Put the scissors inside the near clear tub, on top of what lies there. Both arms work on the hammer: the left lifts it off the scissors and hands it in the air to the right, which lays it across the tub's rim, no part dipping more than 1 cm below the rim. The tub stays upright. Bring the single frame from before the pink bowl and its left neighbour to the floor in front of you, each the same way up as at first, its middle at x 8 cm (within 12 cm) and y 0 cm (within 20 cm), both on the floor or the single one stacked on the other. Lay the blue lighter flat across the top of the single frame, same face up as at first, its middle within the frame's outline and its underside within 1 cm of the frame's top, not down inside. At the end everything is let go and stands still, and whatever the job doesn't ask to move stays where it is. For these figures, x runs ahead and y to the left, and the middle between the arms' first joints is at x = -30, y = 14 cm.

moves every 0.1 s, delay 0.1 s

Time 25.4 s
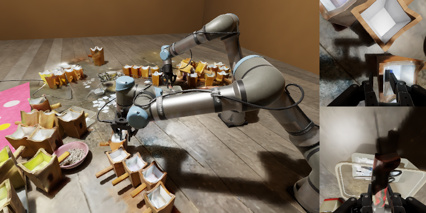C532 R521651564513590458596500528038 L457647409488599501401488504021

R500498500500500500516 L499500499500500500479
L500500500500500500491
L500500500500500500491
L500500500500500500491
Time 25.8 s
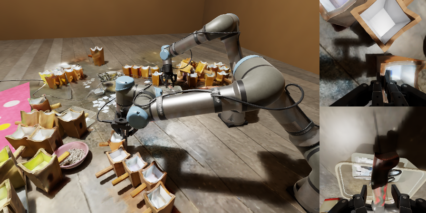C532 R521651564513590458596500528053 L457647408488599501401488504009

hold
R499494503 L501497501
R498489505 L501494501
R497478514500495502487 L512488506
R496471520499491504487 L521481512
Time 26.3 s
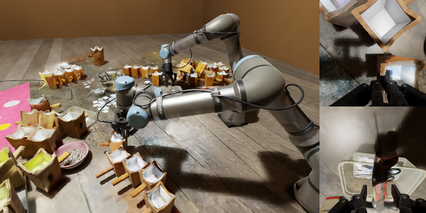C532 R520647566513590458596500529053 L458646409489599500401489504009

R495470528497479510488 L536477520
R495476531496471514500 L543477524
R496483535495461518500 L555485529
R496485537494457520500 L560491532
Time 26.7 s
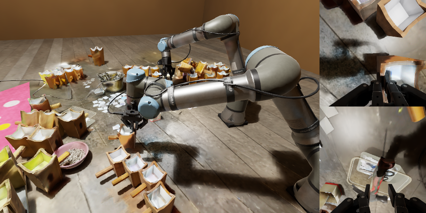C532 R518637576512590458579517558040 L473640417489599500401489504009

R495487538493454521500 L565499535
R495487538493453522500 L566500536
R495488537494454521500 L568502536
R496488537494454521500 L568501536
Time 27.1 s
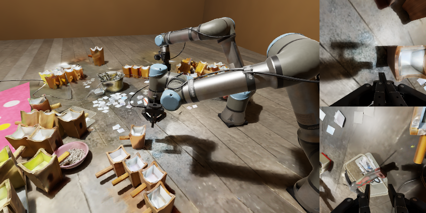C532 R516631590512590458526538589040 L497640430489599500401488504000

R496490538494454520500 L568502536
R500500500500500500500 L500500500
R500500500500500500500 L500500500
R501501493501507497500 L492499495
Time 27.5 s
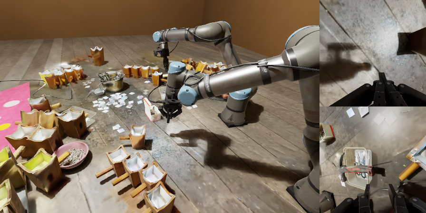C532 R516630595513590458502542591040 L505641434488599500401488503000

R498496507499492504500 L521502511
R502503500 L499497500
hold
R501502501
